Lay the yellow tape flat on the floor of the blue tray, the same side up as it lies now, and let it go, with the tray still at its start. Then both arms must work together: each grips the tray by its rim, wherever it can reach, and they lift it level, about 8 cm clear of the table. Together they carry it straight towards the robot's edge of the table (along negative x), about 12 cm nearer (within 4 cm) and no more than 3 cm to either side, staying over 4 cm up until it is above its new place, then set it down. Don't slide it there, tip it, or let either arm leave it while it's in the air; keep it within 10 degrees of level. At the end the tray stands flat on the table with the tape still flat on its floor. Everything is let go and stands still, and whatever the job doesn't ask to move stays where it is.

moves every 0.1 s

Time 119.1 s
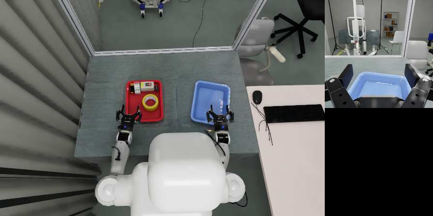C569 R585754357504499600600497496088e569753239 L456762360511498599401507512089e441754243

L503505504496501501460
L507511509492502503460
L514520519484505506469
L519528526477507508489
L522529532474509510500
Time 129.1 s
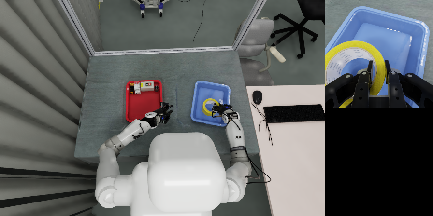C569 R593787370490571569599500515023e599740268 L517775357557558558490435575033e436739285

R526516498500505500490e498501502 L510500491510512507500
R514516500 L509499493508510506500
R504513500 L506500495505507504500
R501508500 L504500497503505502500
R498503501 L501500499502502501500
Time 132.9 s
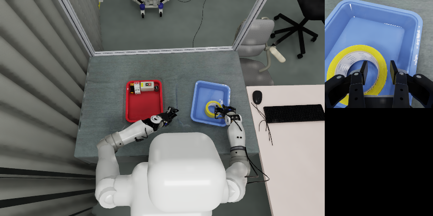C569 R600792369492570571599501510042e598740268 L525777350565555552530418550033e435735290

R516481493504507510500 L518510487516520511500
R525490488505512519500 L515511490513516509500
R534500484506516525500 L508513494506508505500
R537505483508519529500 L503513499
R532514484506516524500 L501513500
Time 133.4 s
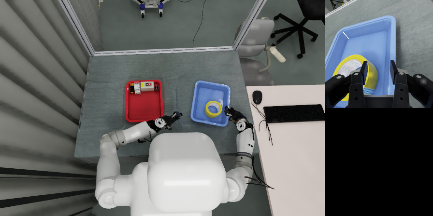C569 R612788364484558580592537491042e600741262 L530782347568555548546416531033e438732294

R524519488504512519500 L501513499
R513514495502507511500 L501509499
R505508500501503503500 L500506498
R501503502 L501503499
L501502499
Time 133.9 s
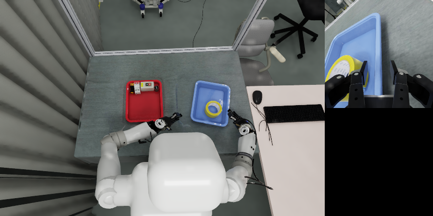C569 R619795361484553583583553482042e599741264 L530786347568555548546417531033e439733293

R500499502
hold
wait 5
R498504502
R496507504
R493512508
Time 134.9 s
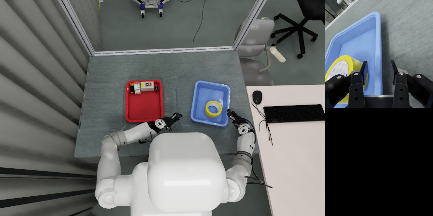C569 R618797362484553584583553483042e599740267 L530786347568555548546417531033e439734293

R491515511
R492512511
R494508509
R497504505500500500460
R499501502500500500460
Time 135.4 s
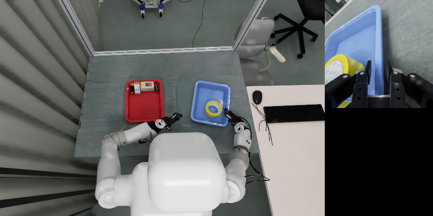C569 R615802366484553584583553483022e596739274 L530786347568555548546417531033e439734293

R500500500500500500472
R500500500500500500485
R500500500500500500485
R500500500500500500485
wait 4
R499499498
R497498497500502500490
R494500493500504501490
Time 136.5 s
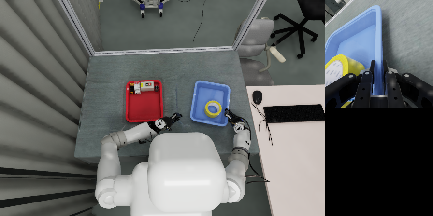C569 R614801365486552584583552481016e596740271 L530786347568555548546417531033e439734293

R492501490500505501490
R490502488500506500490
R488502487500506500490
R488503486500506501490
R490503487500505501490
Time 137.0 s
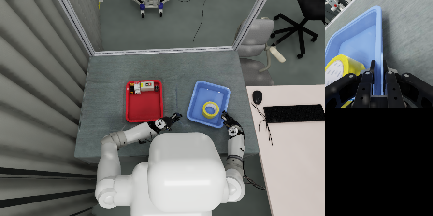C569 R609801361494552585580553473016e590746260 L530786347568555548546417531033e439734293

R493504490499504500490
R495505493
R498504496
R499504497
R500503497
R500503497
R500503497
R500503497
R500503498
R500503498
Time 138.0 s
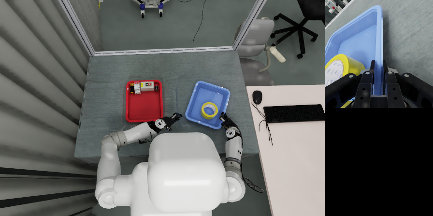C569 R607801359497552586580553471016e588748257 L530786347568555548546417531033e439734293

R500502498
hold
hold
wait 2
R499499499
R498498499
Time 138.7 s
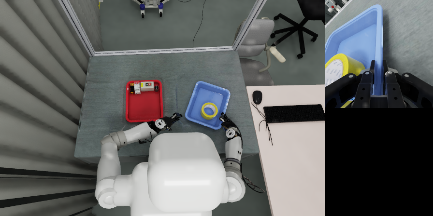C569 R607802358497552585580553471016e588748256 L530786347568555548546417531033e439734293

R496499498
R494499498
R494500498
R495501499
R497500500
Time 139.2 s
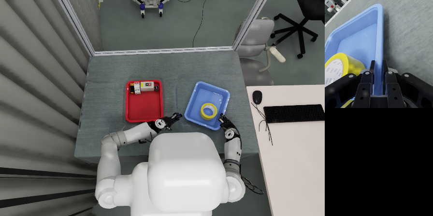C569 R605802357497553585580553470016e587749255 L530786347568555548546417531033e439734293

R497499501
R498499501
R498499501
R498499501
R498499501
R498499501
R498499501
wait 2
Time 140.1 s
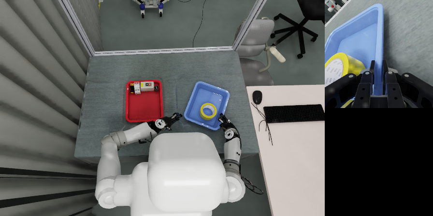C569 R605802357497553585580553470016e587749255 L530786347568555548546417531033e439734293

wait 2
R500500501500500500524
R500500501500500500524
R501499501501501500519
R502499501
hold
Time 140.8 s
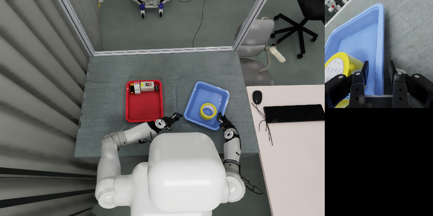C569 R604802357497552585580553471038e587749254 L530786347568555548546417531033e439734293

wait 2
R503495497
R504491494
R506484489
R508478486
R511478497499500502500
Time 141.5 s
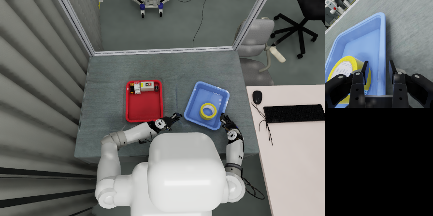C569 R607795354496552585579554471038e588749250 L530786347568555548546417531033e439734293

R513480508499500504500
R516486522500500505500
R517496529500500505500
R515503530500500505500
R511508527500500505500
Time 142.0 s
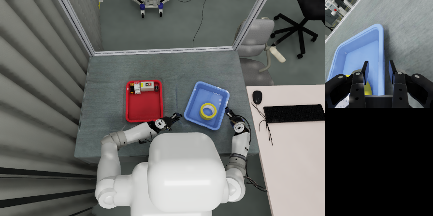C569 R614793364491553584574560470038e593745262 L530786347568555548546417531033e439734293

R507508516
R503505508
R501504502
hold
hold
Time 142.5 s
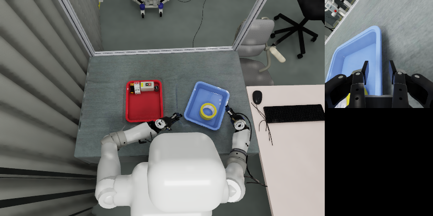C569 R615795368490553584573562470038e594743268 L530786347568555548546417531033e440733293

hold
L503503498e503499502
L509513495500501500500e510496507
L513521495e519493512
L511523500502500502500e523490514
L507519505503500502500e522490513
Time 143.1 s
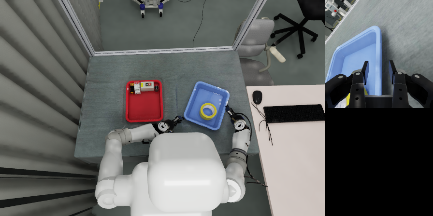C569 R615795368491553584573561470038e594742268 L534794345569555547546417531033e445731297

L503510507503500502500e515492509
L500503505e506496504
L500500502
hold
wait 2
R498503503 L504503504
